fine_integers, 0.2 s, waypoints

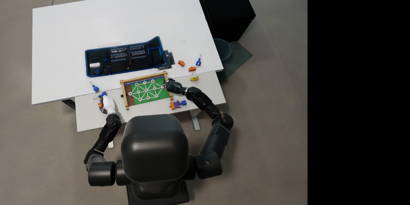R 532 -129 48, 75 16 -64, -16 99 6, 37, tips -33 85 168, -36 142 179, -33 94 115, -52 95 113, -70 99 108. L 411 315 20, 24 73 -64, 96 -29 3, 46, tips 3 83 165, 5 149 178, 14 99 112, 32 102 111, 50 107 111. Camera 25 -5 1151, 31 -2 -95, -8 -100 -1
53234,-12936,4805,-1477,22694,1573,3672,-3330,8466,16803,-3630,14239,17925,-3314,9360,11516,-5197,9489,11280,-7019,9856,10840,41107,31452,1985,-19744,-14854,-9589,4557,301,8339,16548,518,14942,17829,1356,9928,11152,3207,10232,11083,4953,10709,11051

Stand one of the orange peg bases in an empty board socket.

53224,-12915,4798,-1489,22696,1574,4063,-3327,8505,16795,-3628,14175,17918,-3314,9360,11516,-5197,9489,11279,-7017,9857,10837,41135,31492,1990,-19753,-14854,-9559,0,301,8339,16548,518,14942,17829,1356,9928,11152,3207,10232,11083,4953,10709,11051
